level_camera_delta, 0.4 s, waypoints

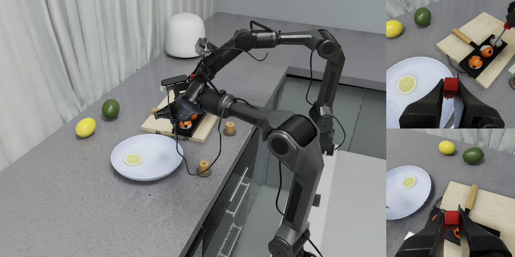R -3 565 1111, -75 66 -6, -4 5 100, 13. L -54 585 933, -30 68 67, 92 1 40, 13. Camera 747, 0 56 83, 100 0 0

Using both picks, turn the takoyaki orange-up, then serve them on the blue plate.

R498513511496503493487 L500500500500500500487
